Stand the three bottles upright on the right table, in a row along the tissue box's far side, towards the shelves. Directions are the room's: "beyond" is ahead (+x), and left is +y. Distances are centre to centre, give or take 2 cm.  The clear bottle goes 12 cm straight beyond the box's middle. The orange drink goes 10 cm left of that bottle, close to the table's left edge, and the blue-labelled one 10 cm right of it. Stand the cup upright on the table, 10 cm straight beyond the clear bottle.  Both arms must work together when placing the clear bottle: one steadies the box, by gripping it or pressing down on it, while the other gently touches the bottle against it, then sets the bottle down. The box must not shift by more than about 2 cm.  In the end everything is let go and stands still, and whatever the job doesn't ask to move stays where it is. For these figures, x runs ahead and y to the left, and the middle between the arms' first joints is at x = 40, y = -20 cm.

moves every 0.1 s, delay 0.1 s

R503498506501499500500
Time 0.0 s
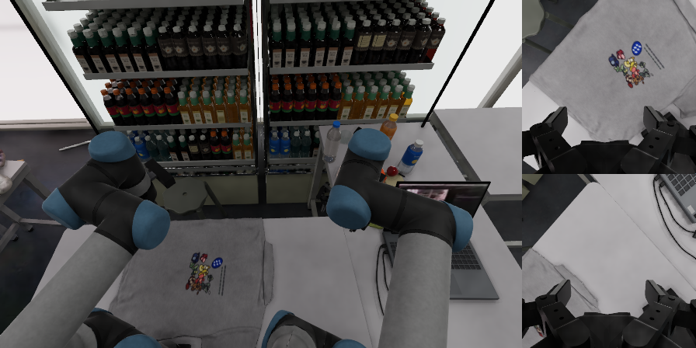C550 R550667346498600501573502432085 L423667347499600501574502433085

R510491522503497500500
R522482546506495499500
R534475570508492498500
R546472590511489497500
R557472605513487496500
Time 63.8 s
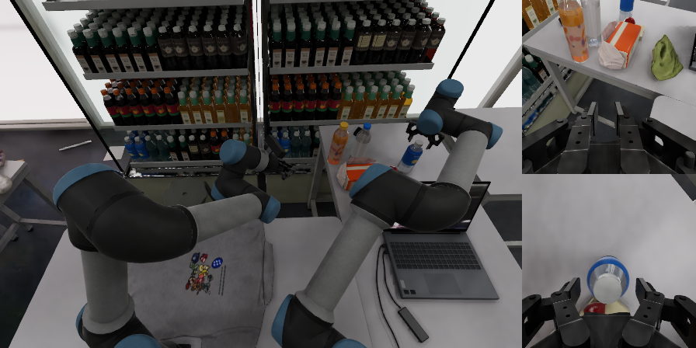C550 R663704458511599513575500434064 L524692415566567533545500411020

hold
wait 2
R500501500500500500460
R500501500500500500460
R500501500500500500460
R500500500500500500460
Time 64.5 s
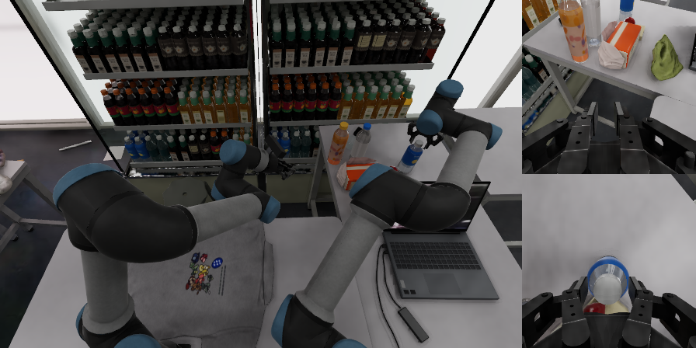C550 R663704458511599513575500434040 L524692415566567533545500411020

R500500500500500500468
R500500500500500500470
R500500500500500500470
R500500500500500500470
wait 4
R497495501
R495490503
R495491503
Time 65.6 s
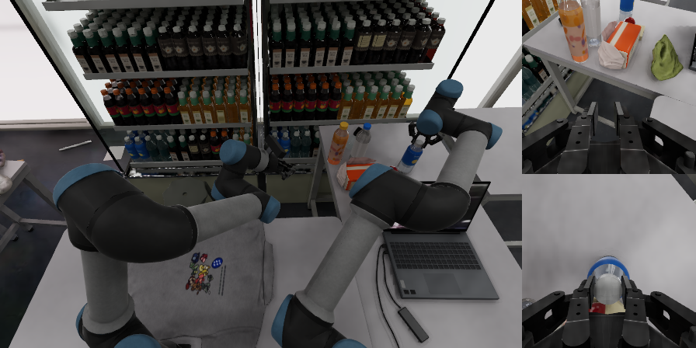C550 R662704458511599513575500434030 L524692415566567533545500411020

R493491504501501500490
R489493505
R485491507500502500490
R485490508
R486490508500502499490
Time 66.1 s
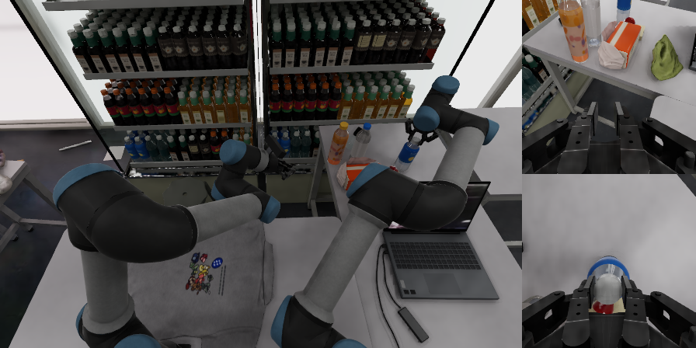C550 R658701460511599512574500433030 L524692415566567533545500411020

R486492507
R485494507501502500490
R484494507501502500490
R484493507501503500490
R484492507
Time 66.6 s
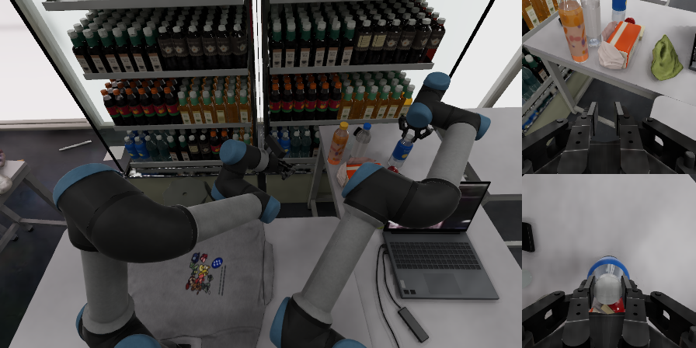C550 R652700463511599512572500431030 L524692415566567533545500411020

R484491507500502499490
R488491505
R488493505501502499490
R487497505
R484498506501502500490
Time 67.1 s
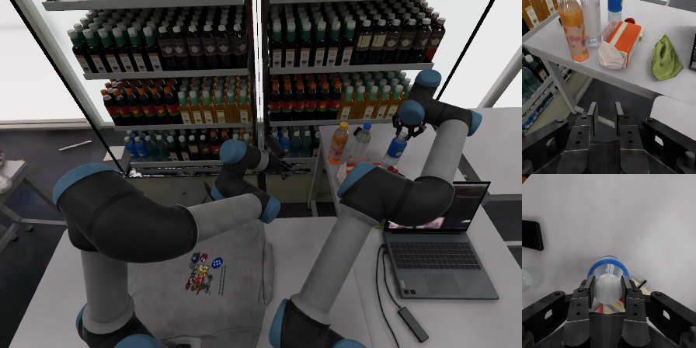C550 R646700466512599512570500429030 L524692415566567533545500411020

R485497505
R486496505500502500490
R487496504
R489496504
R490498503501501499490
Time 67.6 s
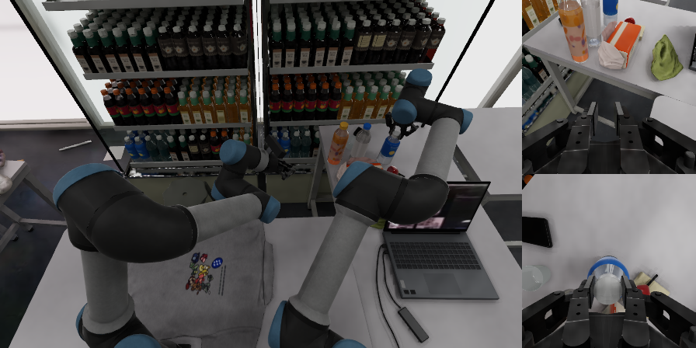C550 R640701468512599511568500427030 L524692415566567533545500411020

R491496503
R491496503
R493495503
R495495502500501500490
R496496502
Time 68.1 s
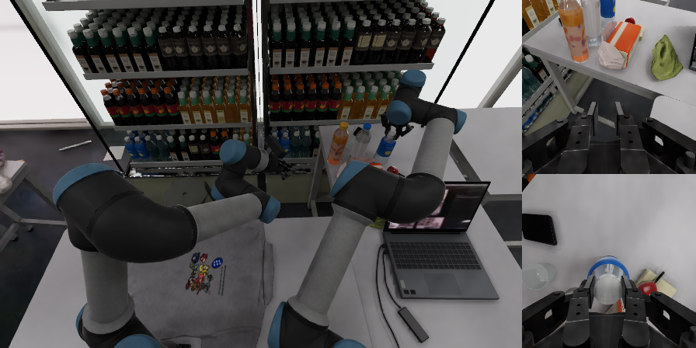C550 R637701469512599511568500426030 L524692415566567533545500411020

R496497502
R495499502
R495500502
R496500501
R496498501
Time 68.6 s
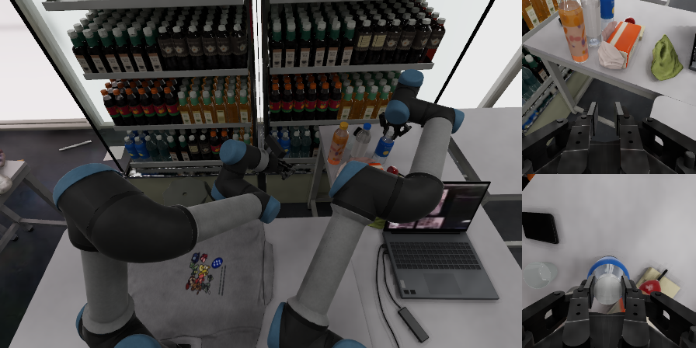C550 R635702470512599511567500426030 L524692415566567533545500411020

R497498501
R497496502501501499490
R497497502
R497497501
R497496501
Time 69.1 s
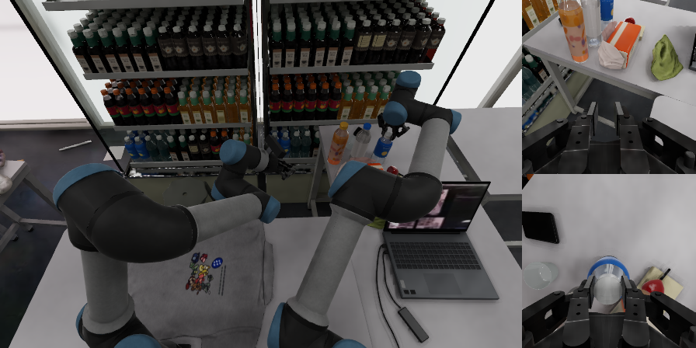C550 R634704470512599511566500425030 L524692415566567533545500411020

R497495501
R497495501
R498496501
R498497501
R498498501
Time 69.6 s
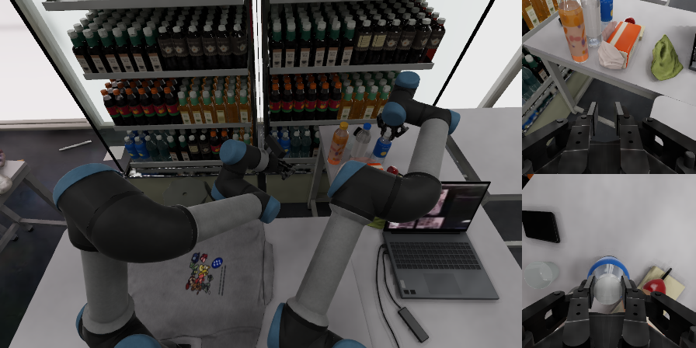C550 R633704470513599511566500425030 L524692415566567533545500411020

R498499501
R498499500
R498499500
R498499500
hold
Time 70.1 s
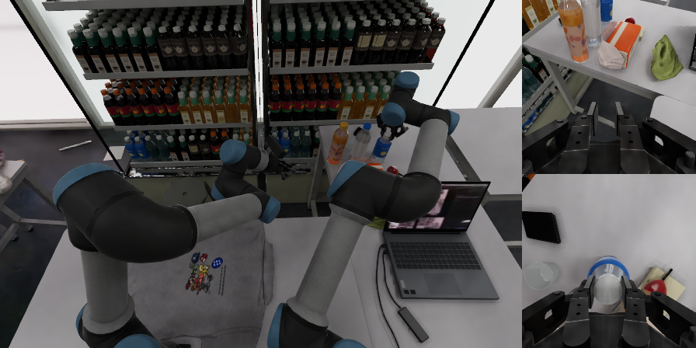C550 R633704470513598512566500425030 L524692415566567533545500411020

hold
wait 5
R500500500500500500534
R500501500500500500534
R500501500500500500534
R500500500500500500526
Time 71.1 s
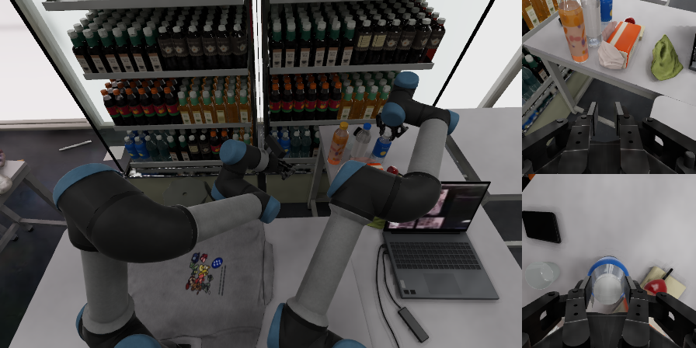C550 R633704470513598511566500425045 L524692415566567533545500411020

R499494500500500500513
R499488499
R499483499
R500480499
R500480500
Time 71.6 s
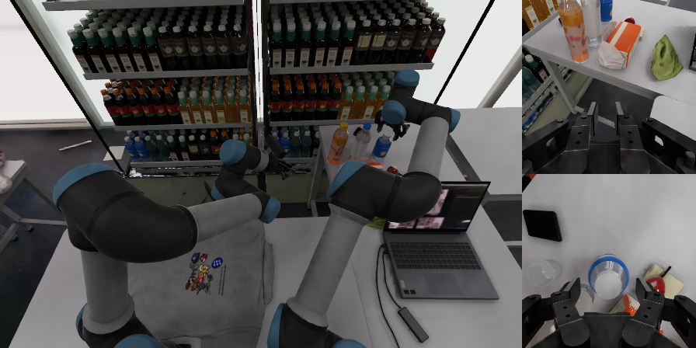C550 R632702470513599511566500425064 L524692415566567533545500411020

R500485500
R501490501
R501494501
R501494501
R501496500
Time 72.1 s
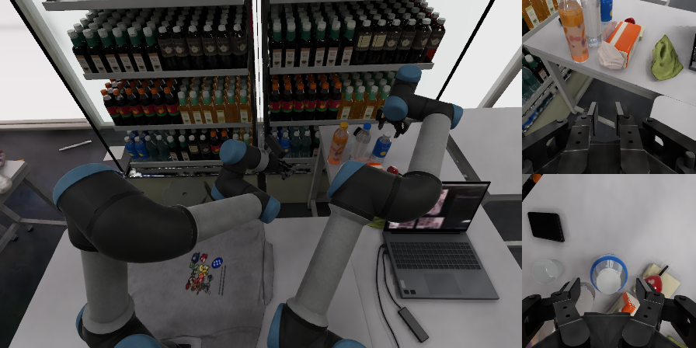C550 R632698470513599511566500425064 L524692415566567533545500411020

R501496500
R501496500
R500497500
R501497500
R501497500
R501496500
R501497500
R501497500
R501498500
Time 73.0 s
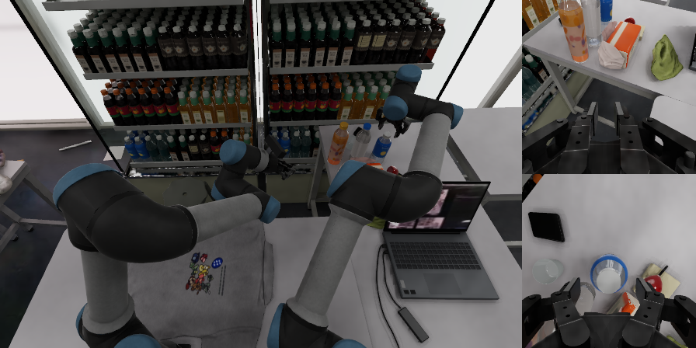C550 R632698470513599511566500425064 L524692415566567533545500411020

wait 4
R498495498501498500500
R493482494502493500500
R486464487504485499500
R478449478506479498500
R471443469508474497500
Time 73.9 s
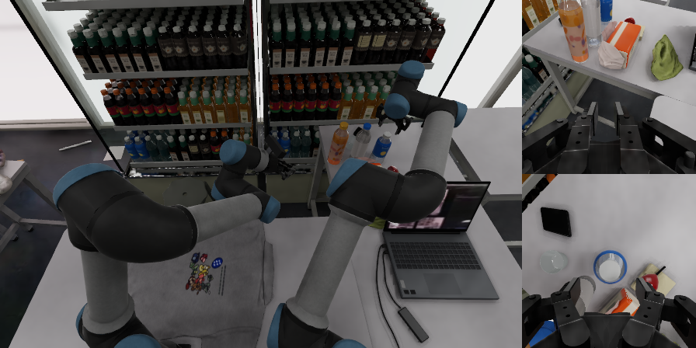C550 R629689467512598516575502433064 L524692415566567533545500411020

R466443462509472496500
R464447459509472495500
R465455459508475494500
R470467465507480495500
R480481476505487497500
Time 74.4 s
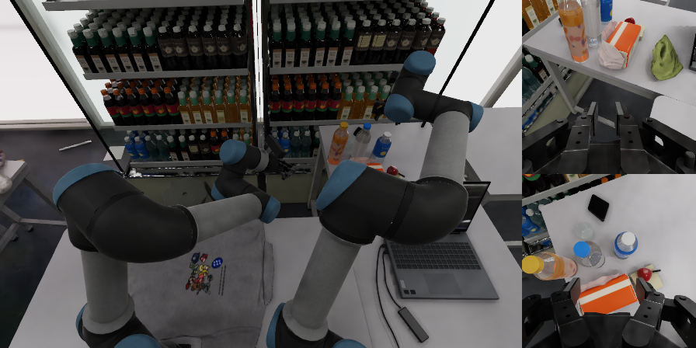C550 R614666450509594533595501469064 L524692415566567533545500411020

R491492490502494499500
R498499498
hold
hold
hold
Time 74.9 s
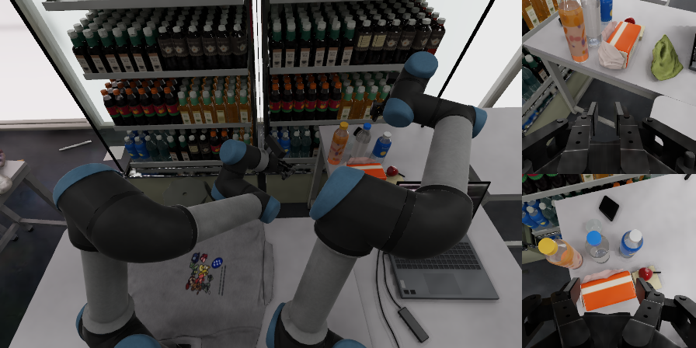C550 R610662446509593536597500477064 L524692415566567533545500411020

hold
hold
hold
hold
hold
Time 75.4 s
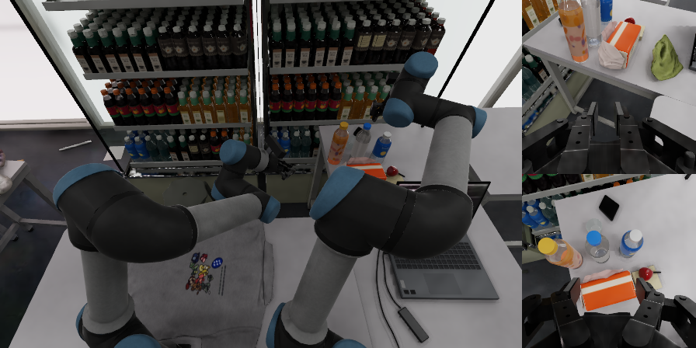C550 R610662446508593536597500477064 L524692415566567533545500411020

hold
hold
hold
hold
hold
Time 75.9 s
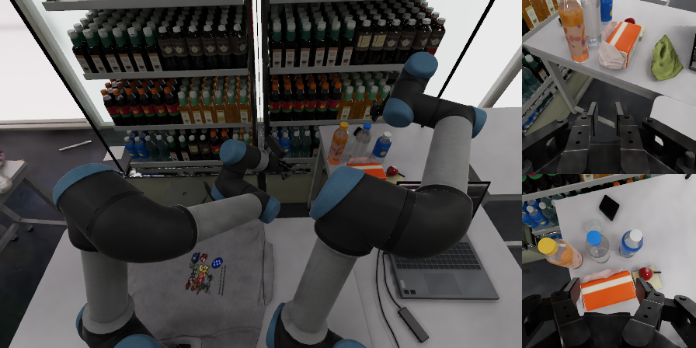C550 R610662446508593536597500477064 L524692415566567533545500411020

done
